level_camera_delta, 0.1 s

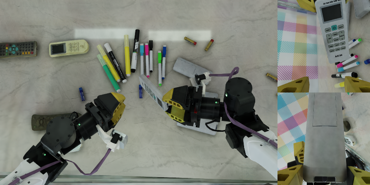R 68 716 111, -96 24 14, 15 88 -45, 44. L -57 704 113, 77 26 58, -5 94 -35, 36. Camera 847, -1 98 20, 100 1 0

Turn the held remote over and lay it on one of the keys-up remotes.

R494467505513494508490 L516477512510500482499
